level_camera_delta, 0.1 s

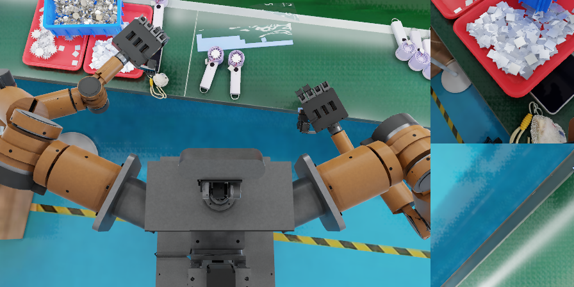R 364 1324 479, 0 96 29, -12 29 -95, 37, tips -96 -78 145, -95 -114 149, -71 -131 147, -37 -90 43, -19 -109 35. L -221 1243 649, -8 99 7, 8 -7 99, 63, tips -95 71 152, -112 136 153, -88 155 151, -37 90 42, -19 109 35. Camera 1358, 1 97 23, 100 -1 0

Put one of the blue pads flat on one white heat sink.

R500500498501500500499t500501501i500500500m500500500r500500500l500500500 L500500500500500500499t501501499i500500500m500500500r500500500l500500500
